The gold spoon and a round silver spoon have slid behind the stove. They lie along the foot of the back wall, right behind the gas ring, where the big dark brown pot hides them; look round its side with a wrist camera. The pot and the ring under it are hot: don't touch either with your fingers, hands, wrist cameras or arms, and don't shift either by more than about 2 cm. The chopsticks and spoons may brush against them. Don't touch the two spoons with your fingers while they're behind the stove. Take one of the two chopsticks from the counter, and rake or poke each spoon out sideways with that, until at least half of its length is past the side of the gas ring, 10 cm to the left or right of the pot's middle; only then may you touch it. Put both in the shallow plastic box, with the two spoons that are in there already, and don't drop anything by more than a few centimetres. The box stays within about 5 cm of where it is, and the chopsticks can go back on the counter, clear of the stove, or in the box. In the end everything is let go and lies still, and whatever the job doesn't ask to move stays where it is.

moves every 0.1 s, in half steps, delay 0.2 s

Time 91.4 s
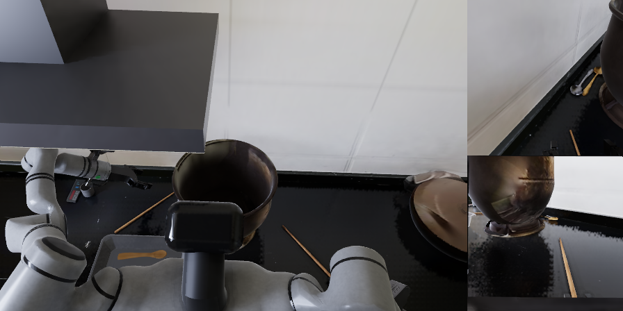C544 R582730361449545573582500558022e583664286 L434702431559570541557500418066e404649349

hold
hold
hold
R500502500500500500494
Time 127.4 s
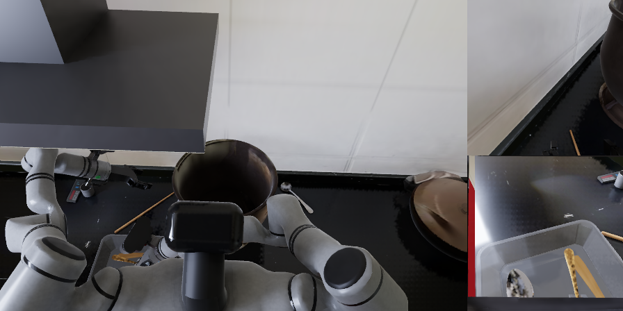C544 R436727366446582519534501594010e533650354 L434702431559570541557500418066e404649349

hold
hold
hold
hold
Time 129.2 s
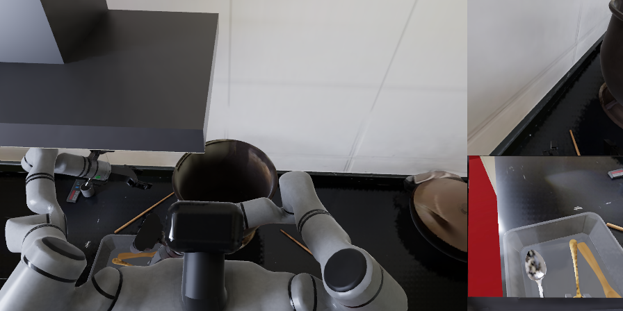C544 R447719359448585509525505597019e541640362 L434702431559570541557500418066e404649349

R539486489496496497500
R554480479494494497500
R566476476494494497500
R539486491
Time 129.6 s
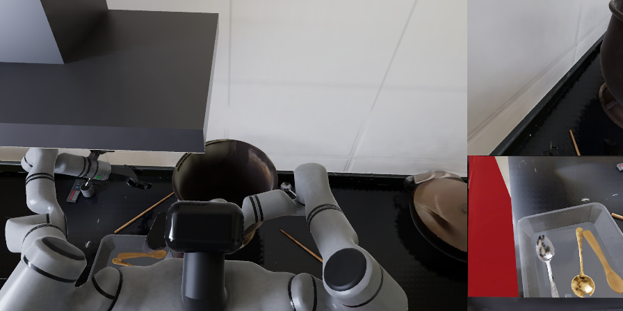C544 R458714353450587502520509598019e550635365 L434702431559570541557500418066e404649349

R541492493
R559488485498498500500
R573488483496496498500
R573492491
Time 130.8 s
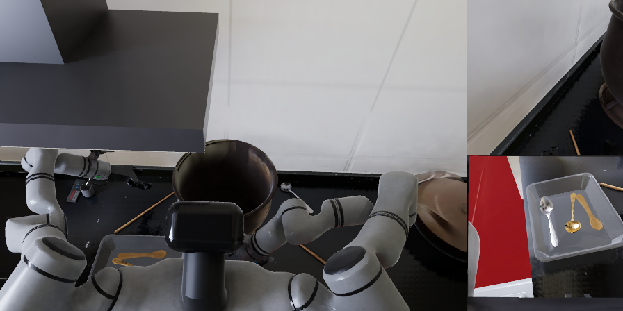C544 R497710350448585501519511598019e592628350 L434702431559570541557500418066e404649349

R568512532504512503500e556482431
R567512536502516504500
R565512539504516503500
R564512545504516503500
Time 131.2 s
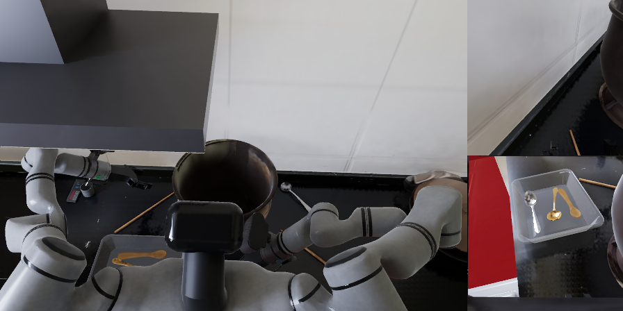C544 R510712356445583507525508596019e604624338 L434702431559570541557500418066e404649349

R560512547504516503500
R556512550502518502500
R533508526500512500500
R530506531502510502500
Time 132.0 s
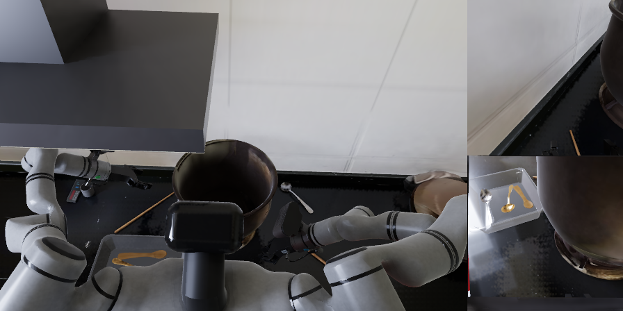C544 R529716373446581522541503591019e609618329 L434702431559570541557500418066e404649349

R531512543502512502500
R541512556502518500500
R522508530500510500500
R520506532500508502500
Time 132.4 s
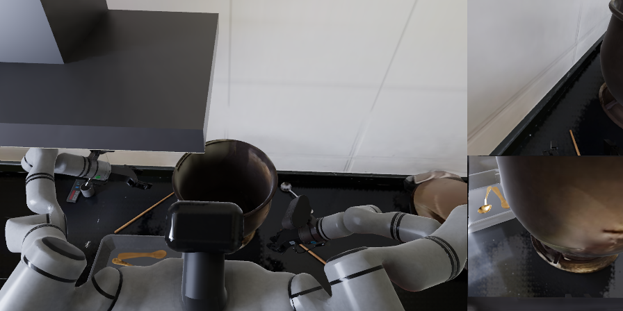C544 R537718384448580529550502586019e610622326 L434702431559570541557500418066e404649349

R530508547500512502500
R539512558500518500500
R518508530500510500500
R514504535502508502500e496520500
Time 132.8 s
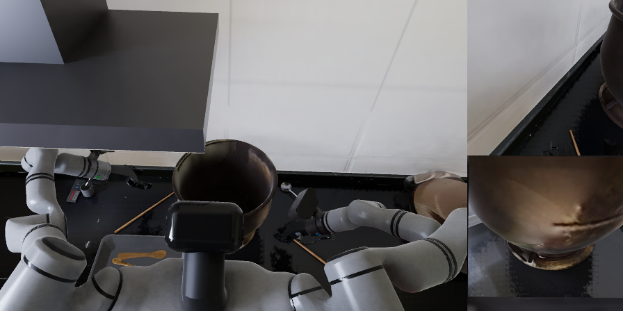C544 R544720393451580534557501582019e609625327 L434702431559570541557500418066e404649349

R526506551502512502500
R537510558500516502500
R516506530500508502500
R514504535500508502500
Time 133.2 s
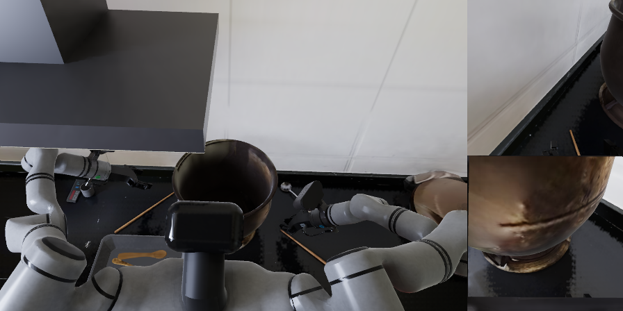C544 R550721403454580539564500577019e608628328 L434702431559570541557500418066e404649349

R524506550500512502500
R532504563502516502500
R514504533500508502500
R514504535500508502500
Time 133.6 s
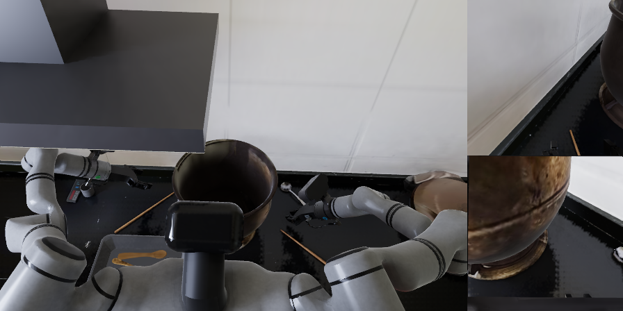C544 R556722412457579544570499571019e606631331 L434702431559570541557500418066e404649349

R524506550500510504505
R527504557502512504500
R512506533500508504500
R507504525500506502505
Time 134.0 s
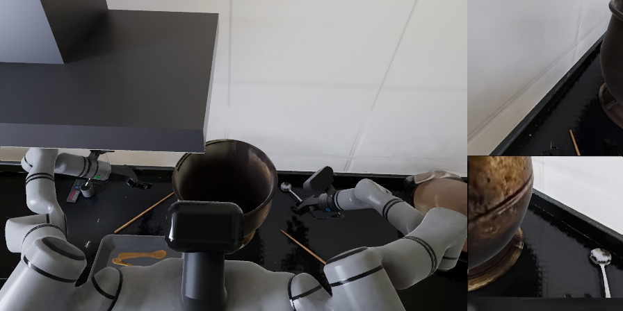C544 R562723422459578548575499566023e603634334 L434702431559570541557500418066e404649349

R511502529500508502500
R511500529500506502500
R507502521500504502500
R504502518
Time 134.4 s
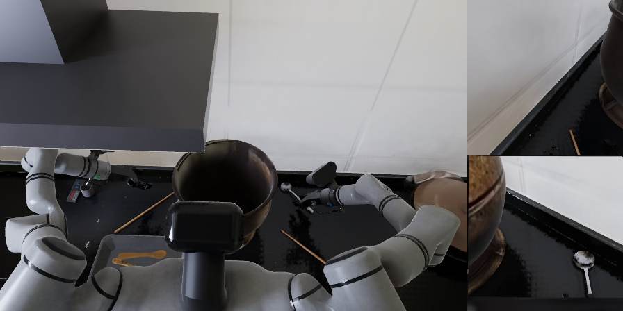C544 R565724428461577550578499562027e600637338 L434702431559570541557500418066e404649349

R502502514500502502500
R501502512500504502500
R501502510
R503500512500502502500
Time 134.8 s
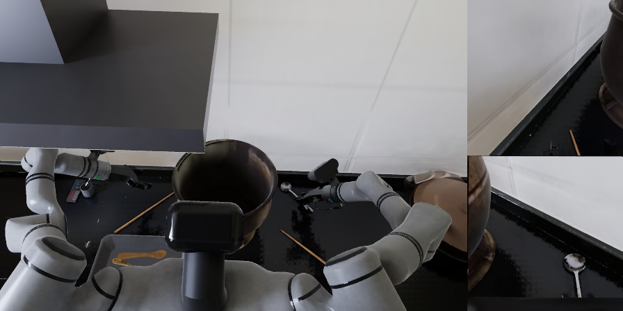C544 R567724431462577551580499560027e598638340 L434702431559570541557500418066e404649349

R501500512500504502500
R499502506
R496502502
hold
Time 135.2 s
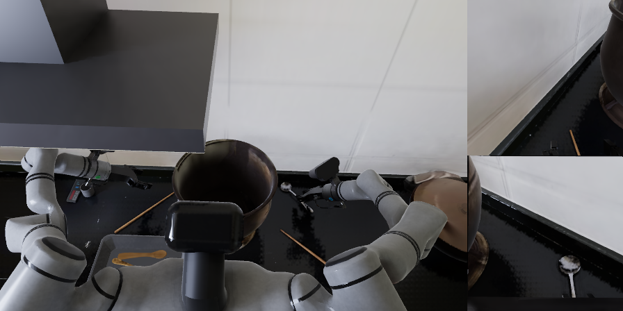C544 R568724433462577552581500559027e596638341 L434702431559570541557500418066e404649349

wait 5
R495510507
R491520511
R485520512
R485516510
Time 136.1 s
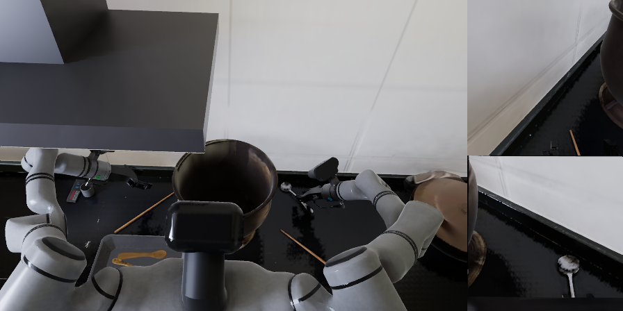C544 R567726434463577552581499558027e594640342 L434702431559570541557500418066e404649349

R489512509
R491510507
R491510507
R489510507
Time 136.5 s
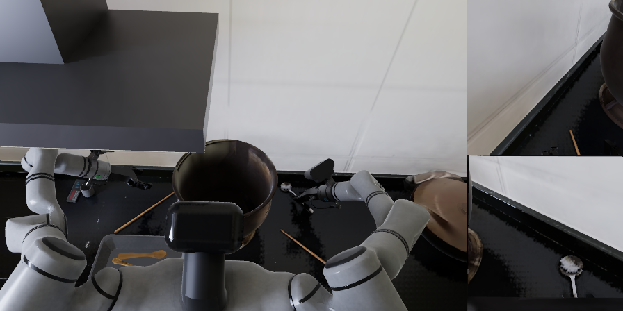C544 R566729436463577552581499558027e590642345 L434702431559570541557500418066e404649349

R491506505
R494502503500498502486
R498502502500498502486
R498502500500500502478
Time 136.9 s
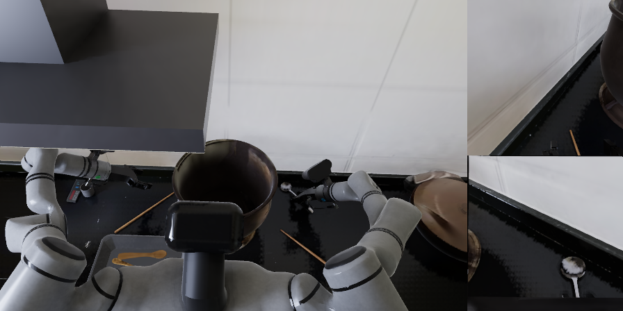C544 R565731437463577552581500559025e588643347 L434702431559570541557500418066e404649349

R494500499500500500485
R498500500500500500494
R504500500500500500494
R502500500500500500494
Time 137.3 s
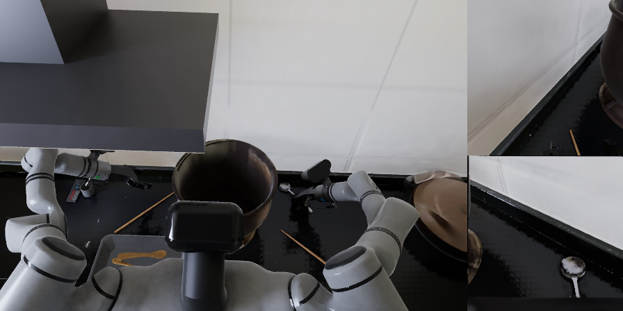C544 R564731437462577552581500559006e587643347 L434702431559570541557500418066e404649349

hold
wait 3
R498468482498496500494
R496436464498494500494
R500450450500490498494
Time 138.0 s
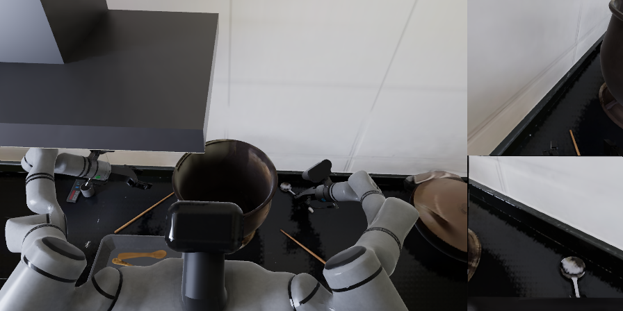C544 R562729436460577550580502560006e590642345 L434702431559570541557500418066e404649349

R498482436500488496494
R489496429498486496494
R497496456498492498494
R495496458498492498494
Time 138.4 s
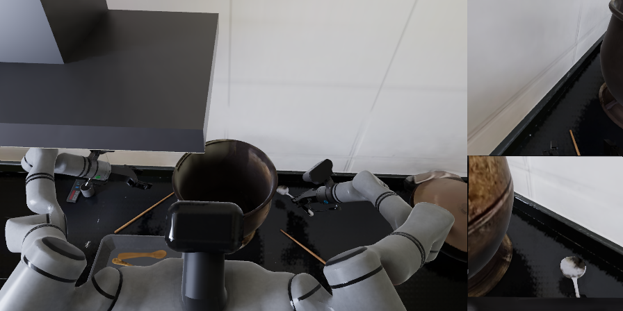C544 R559722423456578546574502568006e600636338 L434702431559570541557500418066e404649349

R481496444498488498494
R478498432498486498494
R493498459498492498494
R491498457498494498494
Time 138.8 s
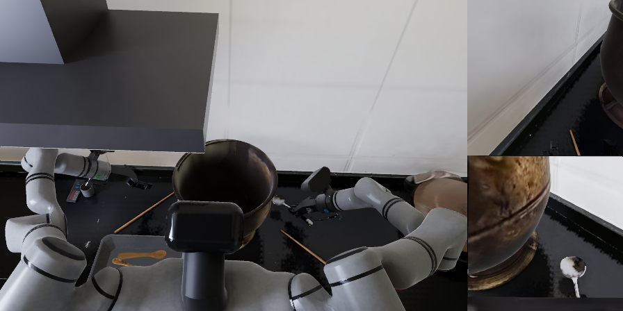C544 R554722412453578541568502574006e604633332 L434702431559570541557500418066e404649349

R481496444498490500494e514496468
R476500432498486498494e516498464
R489500457498492498494
R483498458500492500494
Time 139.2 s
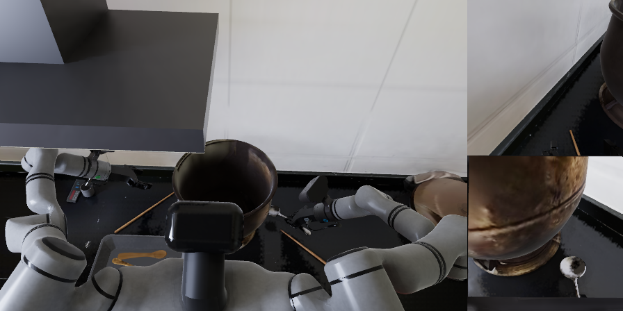C544 R550721401451579536562503578006e607632327 L434702431559570541557500418066e404649349

R478498448500490500494
R470500435496486498494
R485500459498492498494
R479498462500492500494
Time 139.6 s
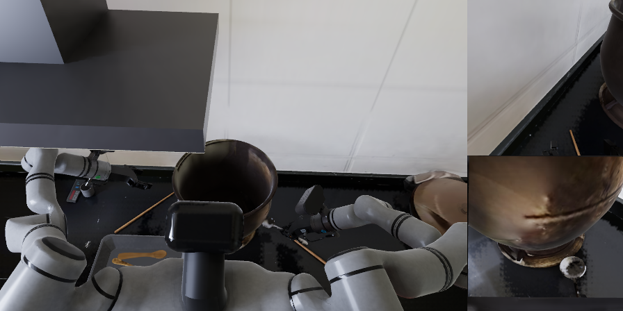C544 R545721390448580530555504583006e609630323 L434702431559570541557500418066e404649349

R470498451500490500494
R461496440498488500494
R480496464500492498494
R476496467500492498494
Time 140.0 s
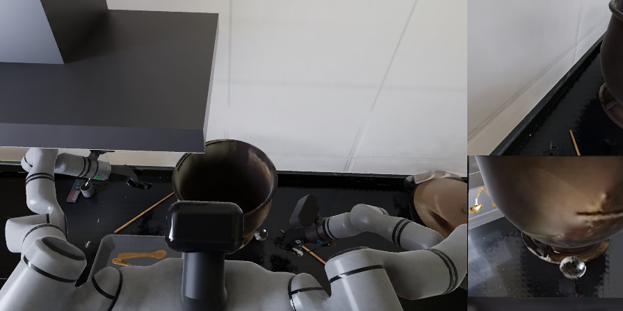C544 R538720380446580526549505587006e610628321 L434702431559570541557500418066e404649349

R463494458500490500494
R452492449500486502494e500504496
R470494471502492500494e499506494
R466496470500492500494
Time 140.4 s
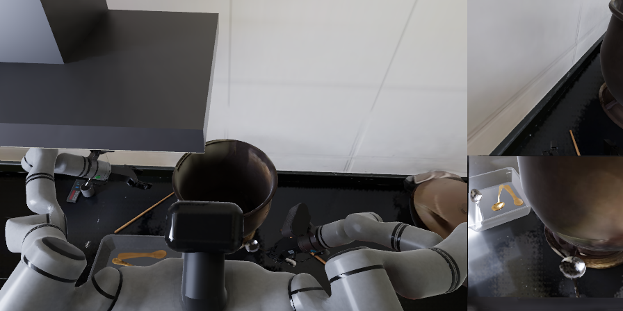C544 R532719373444580522543506590006e611627321 L434702431559570541557500418066e404649349

R453494461500490502494
R442490455500488502494
R462492472500492502494
R461492476502490502494
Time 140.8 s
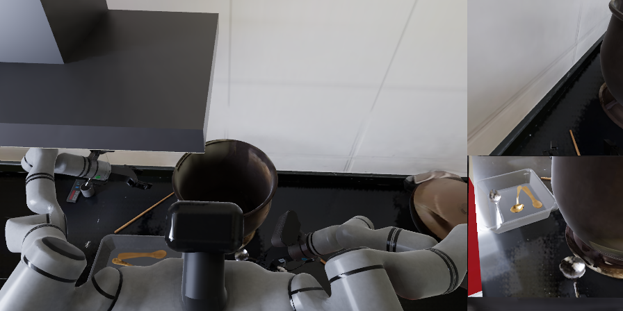C544 R522718364442580517537507592006e610629321 L434702431559570541557500418066e404649349

R448490470500490502494
R435486461500488504494
R457492477500492502494
R455492481500492502494
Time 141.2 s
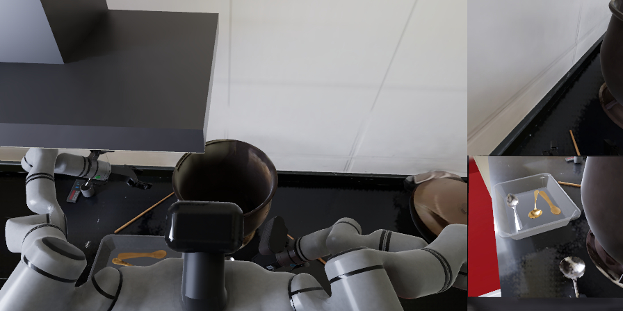C544 R512716358440579514531507595006e608633324 L434702431559570541557500418066e404649349

R443490479500492502494
R428484474500490504494e464556520
R452490484502492504494e473540511
R448490488500494504494
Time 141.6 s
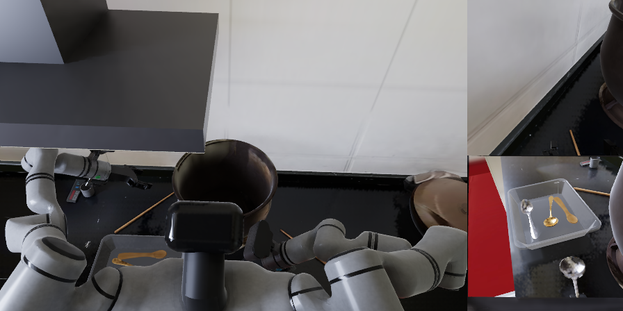C544 R502715353439578510526508596006e603640328 L434702431559570541557500418066e404649349

R438490489500494502494
R424484487500490504494
R448490490500494502494
R449494496500496502494e454534520
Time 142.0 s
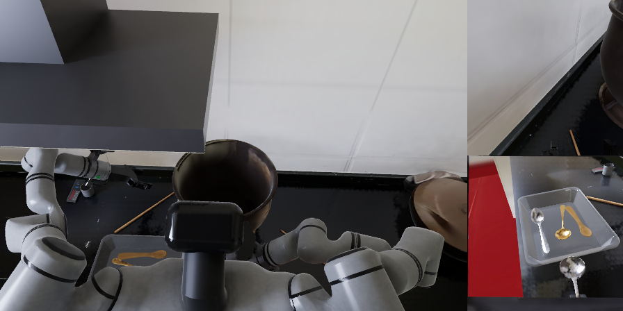C544 R490712351437577507521508597006e595648332 L434702431559570541557500418066e404649349

R436496500500496502494
R421490499500496504494
R447492498
R448496500
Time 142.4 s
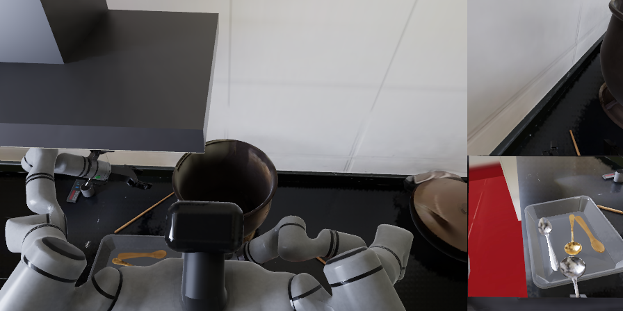C544 R481712350436577506519508598006e586654338 L434702431559570541557500418066e404649349

R436502508502498500494
R422498505
R448496502
R448498504502500502494
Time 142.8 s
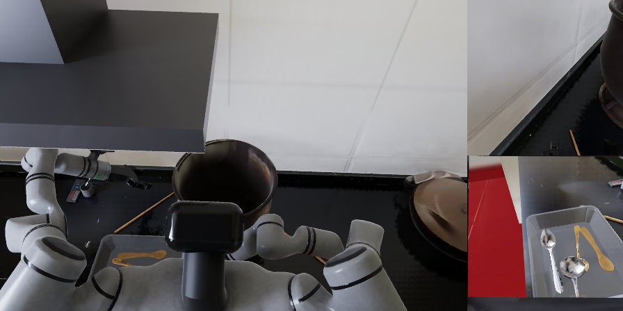C544 R469712351436576506518507598006e574658343 L434702431559570541557500418066e404649349

R439506511504502500494e437514510
R427504509
R448500502502500502494
R448502504502502502494
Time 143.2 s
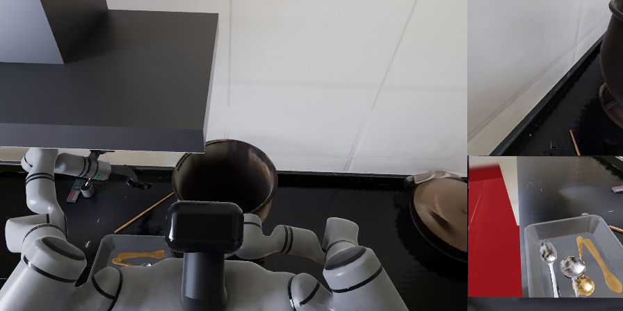C544 R457713353436576507518506598006e563660346 L434702431559570541557500418066e404649349

R437508512504504500494e438486521
R425506511504504500494e427478527
R448500506
R452508506504502500494
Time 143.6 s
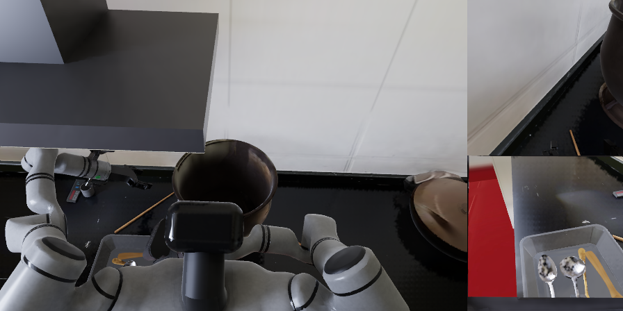C544 R444714356437577511521503598006e550660348 L434702431559570541557500418066e404649349

R443522511504504500494
R436522508504504500494e439476511
R456512503e458468521
R480518500
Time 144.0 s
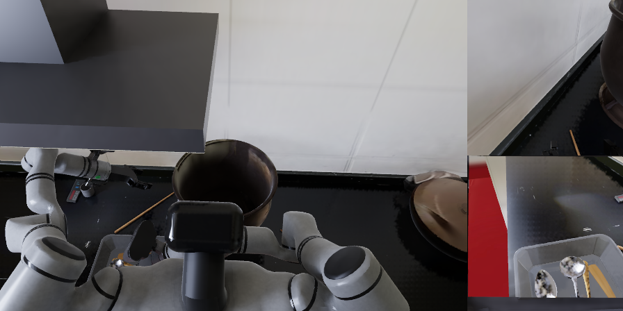C544 R433718358438577515525502597006e540658349 L434702431559570541557500418066e404649349

R496530500
R500532500
R498524502e495484513
R498520502e494480515
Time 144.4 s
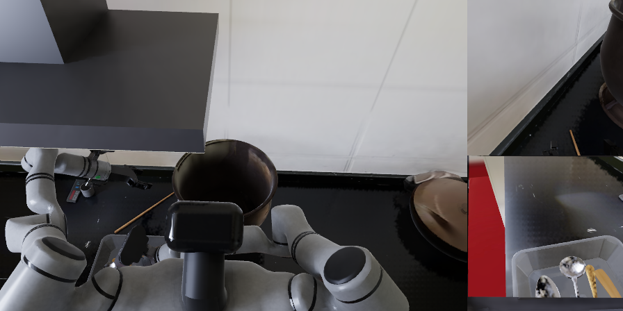C544 R431723358438577515523500597006e536655351 L434702431559570541557500418066e404649349

R498514504
R498514504
R498514502
R498514500e491484511
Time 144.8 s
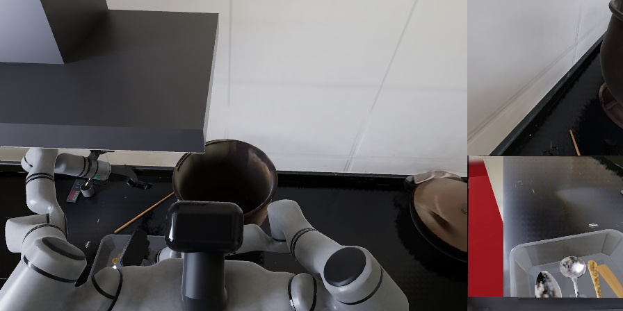C544 R431727358438577515524500597006e535653352 L434702431559570541557500418066e404649349

R498512500e490478515
R498504504502498500514
R500500504500500500514
R500500502500500500511
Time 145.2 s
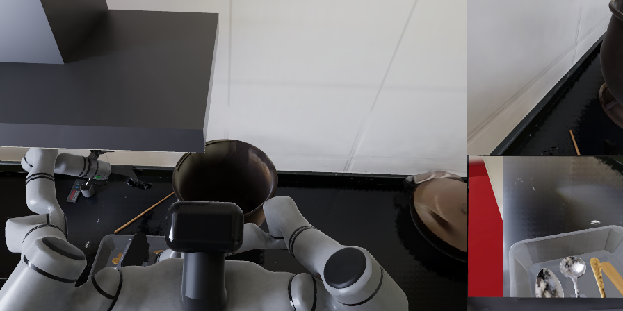C544 R430729357438577515523500597008e533651353 L434702431559570541557500418066e404649349

hold
hold
hold
hold
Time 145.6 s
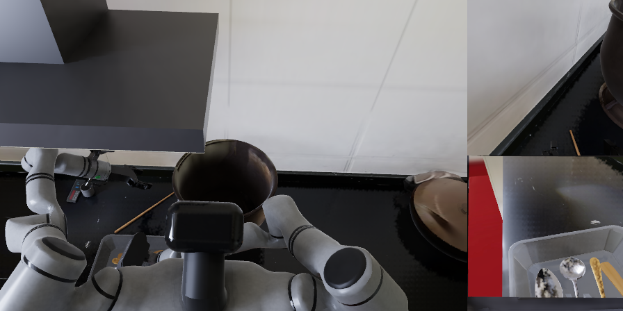C544 R430729358438577515523500597019e534649355 L434702431559570541557500418066e404649349

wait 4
R504454502500500500506
R510410499500500500506
R526394497500500502531
R548402496502502500529
R535446504502502498518
R511486507e505482511
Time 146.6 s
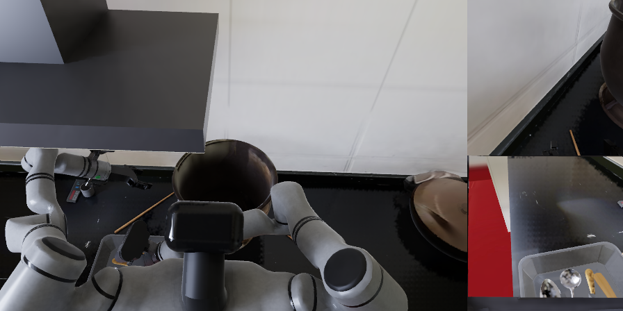C544 R435710356437576514523501597049e537644359 L434702431559570541557500418066e404649349

hold
hold
hold
hold
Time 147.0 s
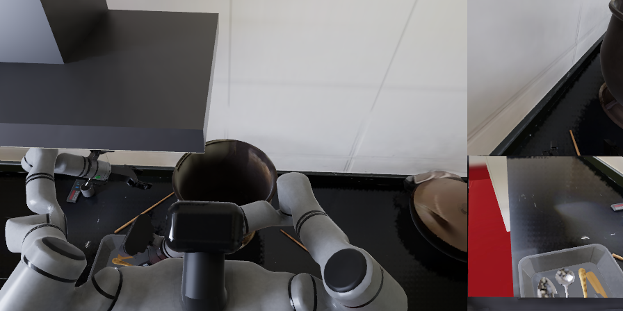C544 R437708356438577515523500597052e539641361 L434702431559570541557500418066e404649349

hold
hold
hold
hold
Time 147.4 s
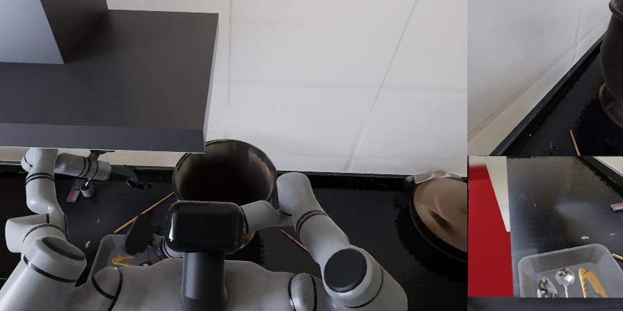C544 R437708356438577515523500597052e539641361 L434702431559570541557500418066e404649349

hold
hold
hold
hold
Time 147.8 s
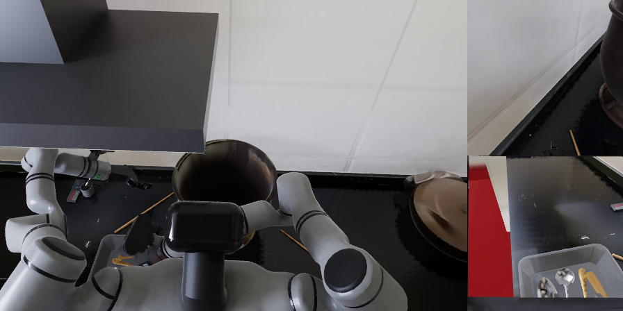C544 R437708356438577515524500597052e539641361 L434702431559570541557500418066e404649349

hold
hold
